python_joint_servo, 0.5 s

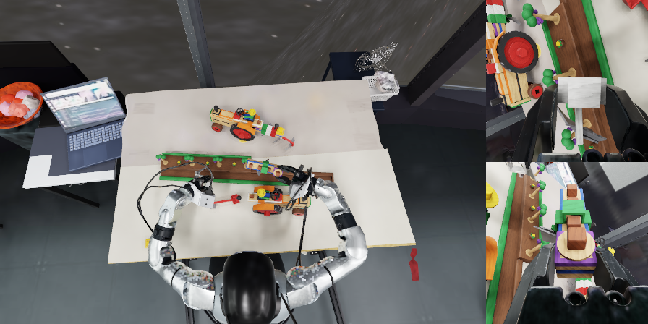R joints -53 -73 43 12 36 -32 39, 359 -111 227, 49 85 -21, 63 -18 75, 31. L joints -40 57 -10 -2 16 -14 -71, 356 143 138, 52 -48 -70, -63 34 -70, 37. Camera 77 4 1031, 37 1 -93, -3 -100 -2
right.servo_j([-0.933, -1.272, 0.752, 0.217, 0.632, -0.555, 0.678])
right.gripper.move(0.031)
left.servo_j([-0.695, 0.987, -0.171, -0.027, 0.280, -0.241, -1.237])
left.gripper.move(0.037)

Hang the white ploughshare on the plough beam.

right.servo_j([-0.926, -1.271, 0.752, 0.227, 0.617, -0.561, 0.667])
right.gripper.move(0.017)
left.servo_j([-0.950, 0.837, -0.245, 0.116, 0.268, -0.143, -1.262])
left.gripper.move(0.024)
